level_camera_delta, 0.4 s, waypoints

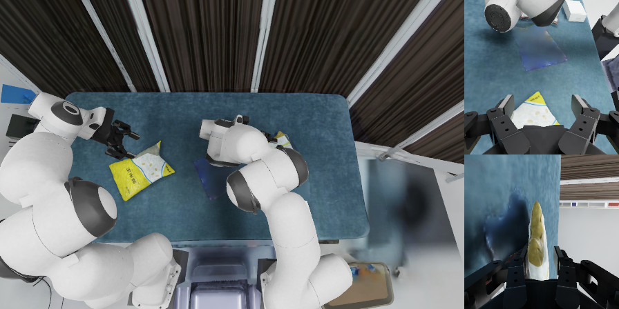R 196 1108 495, 94 34 -3, 34 -94 0, 32. L -345 931 395, 67 73 -12, 2 -18 -98, 75. Camera 1168, 2 93 37, 100 -2 0

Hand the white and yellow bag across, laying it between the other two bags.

R501496501500500498498 L500499500501500501501
